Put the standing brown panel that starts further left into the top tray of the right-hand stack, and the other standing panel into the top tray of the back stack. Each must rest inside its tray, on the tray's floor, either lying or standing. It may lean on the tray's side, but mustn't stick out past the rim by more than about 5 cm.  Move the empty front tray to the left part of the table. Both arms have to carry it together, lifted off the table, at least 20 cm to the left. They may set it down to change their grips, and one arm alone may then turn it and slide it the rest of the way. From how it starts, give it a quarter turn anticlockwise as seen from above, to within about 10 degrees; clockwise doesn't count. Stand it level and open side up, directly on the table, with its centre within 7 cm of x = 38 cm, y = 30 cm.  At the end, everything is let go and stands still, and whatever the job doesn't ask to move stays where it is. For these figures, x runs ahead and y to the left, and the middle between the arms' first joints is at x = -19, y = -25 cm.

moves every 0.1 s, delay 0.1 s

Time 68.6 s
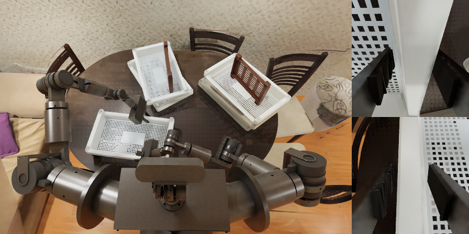C563 R436809336434574511516500599039e563778323 L450817404537593494516500599041e374684388

R500503500 L500502500
hold
R500500500500500500536 L499500500500501500460
R500499501500500500536 L499500500500501500460
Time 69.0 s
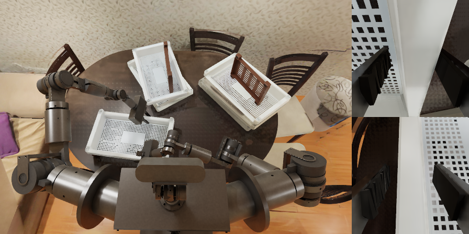C563 R436810336434574511517500599056e563778322 L450818404537593494516500599037e374684388

R500499501500500499513 L500500500500500500471
R500498500 L500499500500500500471
L500499500500500500471
hold
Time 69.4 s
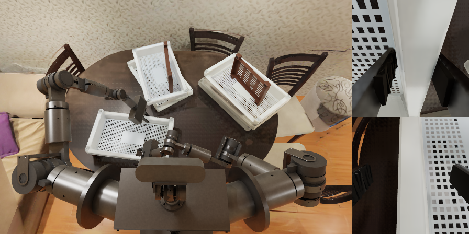C563 R436809336434575511517500599080e562777323 L450818404537593494516500599030e374684388

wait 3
R499477501e495493505
R499437501e483478514
R499430500e481475515
R499465500e491488507
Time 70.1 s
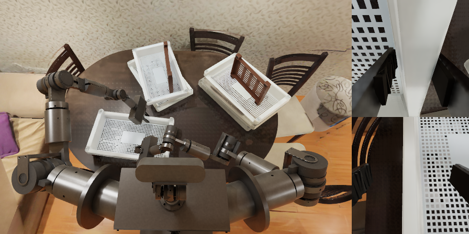C563 R436790336435575511517500599080e558772326 L450817404537593494516500599030e374684388

R500492500
hold
hold
hold
